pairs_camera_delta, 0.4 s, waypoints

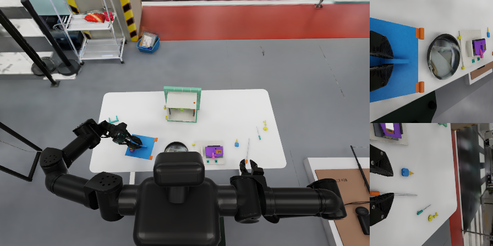R 349 213 1193, 12 -55 83, 99 12 -7, 29. L -264 136 1272, 70 46 54, -18 85 -49, 8. Camera 1256, -1 -49 -87

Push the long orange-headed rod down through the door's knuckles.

R: position x=+15 y=+18 z=+19 rotation rx=-3.3 ry=+1.2 rz=+3.1 grip=+1 | L: position x=+0 y=+0 z=+0 grip=-8
